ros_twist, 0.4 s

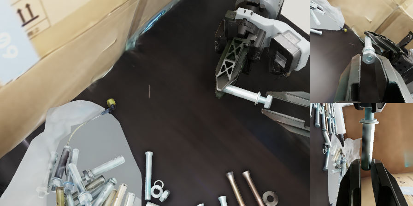R 272 -133 102, 90 44 -1, 7 -13 99, 10. L 243 -72 111, 41 -90 -16, -71 -42 57, 16. Camera 503 12 562, -29 -35 -89, -77 64 0

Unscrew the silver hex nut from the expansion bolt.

right_twist: {linear: {x: 0.000, y: 0.000, z: 0.000}, angular: {x: 0.00, y: 0.00, z: 0.00}}
right_gripper: {position: 0.000}
left_twist: {linear: {x: 0.000, y: 0.000, z: 0.002}, angular: {x: -0.01, y: 0.05, z: 0.04}}
left_gripper: {position: 0.031}
